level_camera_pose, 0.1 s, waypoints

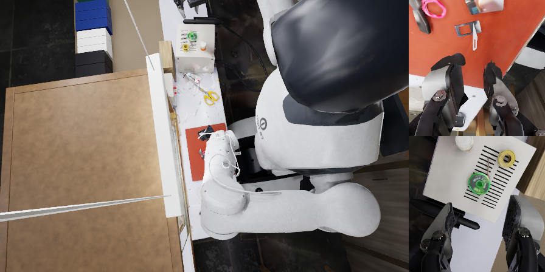R -62 796 737, 15 92 -36, -92 0 -38, 56. L 66 1029 162, 0 100 0, 89 0 46, 19. Camera 1094, 0 97 24, 100 0 0
R484699434515592464408500462056 L516757290500600500589500546019

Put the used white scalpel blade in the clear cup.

R484699434515592464407501462056 L517761290500600500589500545016
